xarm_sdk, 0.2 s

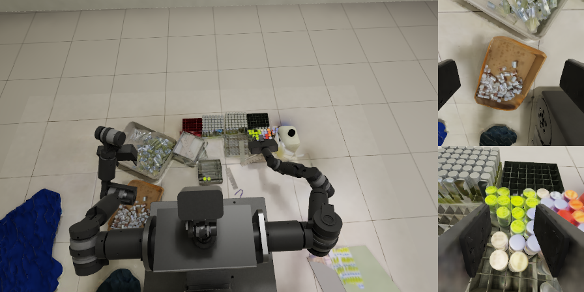R 643 -319 123, 81 6 -58, 8 -100 1, 35. L 418 405 323, 0 -1 -100, 1 -100 1, 86. Camera -100 -36 1480, 46 -2 -89, -5 -100 0
right.set_servo_cartesian([643.3, -319.4, 122.8, 179.1, -54.4, 5.5])
right.set_gripper_position(349)
left.set_servo_cartesian([418.0, 405.2, 322.8, 179.7, 0.2, 0.5])
left.set_gripper_position(850)

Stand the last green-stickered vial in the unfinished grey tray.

right.set_servo_cartesian([646.7, -312.7, 105.6, 179.3, -53.8, 5.4])
right.set_gripper_position(396)
left.set_servo_cartesian([418.0, 405.4, 322.5, 179.8, 0.2, 0.5])
